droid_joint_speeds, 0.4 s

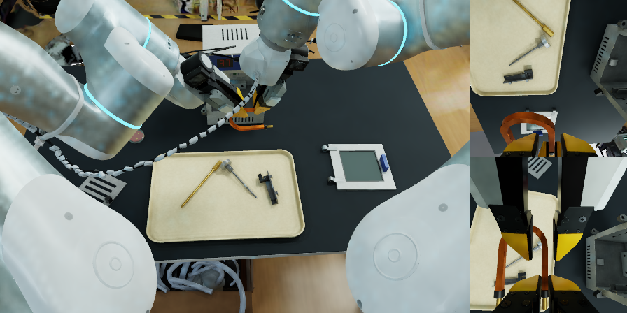R joints -138 64 -5 121 -39 58 24, 699 -49 239, 8 33 -94, 99 11 12, 7. L joints 137 59 7 139 -18 89 -153, 693 -16 245, 15 -59 -79, 99 9 12, 22. Camera 76 26 857, 62 -3 -79, -4 -100 1

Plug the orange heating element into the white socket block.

[0.00, 0.00, 0.00, 0.00, 0.00, 0.00, 0.00, 1.00, -0.05, -0.04, 0.01, 0.01, 0.00, 0.09, 0.01, 1.00]
